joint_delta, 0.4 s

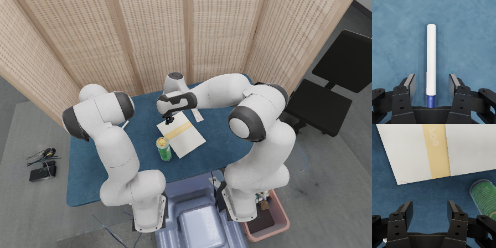R joints -4 11 42 -129 12 141 54, 415 123 185, -9 25 -96, -95 -33 0, 44. L joints 8 21 18 -137 -73 152 79, 461 451 42, 34 -23 -91, -55 -83 1, 42. Camera -186 43 1126, 51 -3 -86, -9 -100 -2

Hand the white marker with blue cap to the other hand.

R500500500500500500500501 L506524488514466504528496
